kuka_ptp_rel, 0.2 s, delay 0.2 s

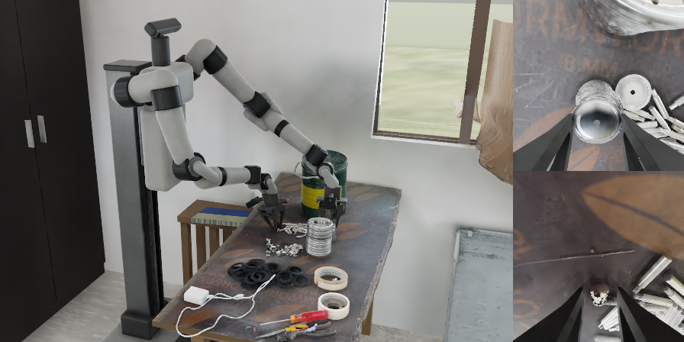R joints -12 1 -68 -76 -90 -2 -72, 337 147 17, 20 0 -98, 31 95 6, 27. L joints -38 14 -44 -48 -22 17 -58, 534 148 60, 3 -20 -98, -99 -13 0, 40. Camera 908 -1658 924, -32 88 -34, 94 34 0

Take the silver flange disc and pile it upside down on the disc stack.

R: GRIP(0.0)
L: PTP_REL {A1 0.01, A2 0.16, A3 -0.46, A4 -0.35, A5 0.17, A6 0.42, A7 0.44}
L: GRIP(56.4)
